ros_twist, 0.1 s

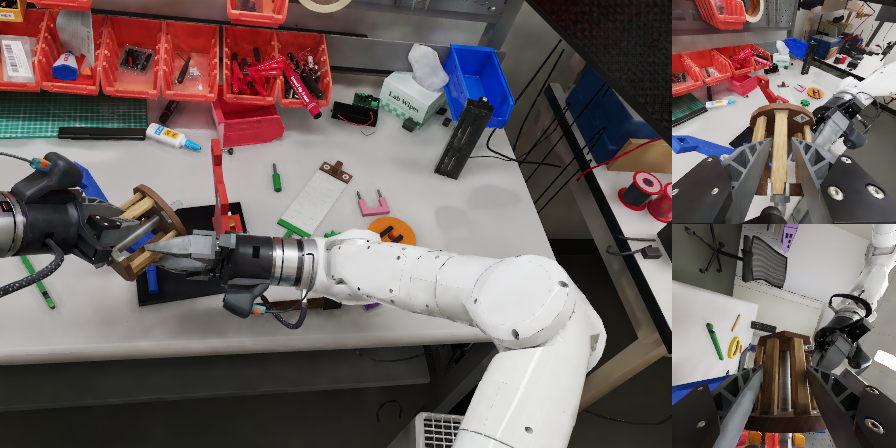R 418 112 182, -9 99 8, -25 -10 96, 46. L 426 152 227, 55 -59 -59, -66 -74 14, 22. Camera -15 -8 858, 60 -15 -79, 0 -98 18

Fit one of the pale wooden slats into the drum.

right_twist: {linear: {x: 0.007, y: 0.029, z: 0.084}, angular: {x: 0.10, y: 0.06, z: -0.34}}
right_gripper: {position: 0.000}
left_twist: {linear: {x: -0.038, y: 0.053, z: 0.048}, angular: {x: 0.00, y: 0.00, z: 0.00}}
left_gripper: {position: 0.021}
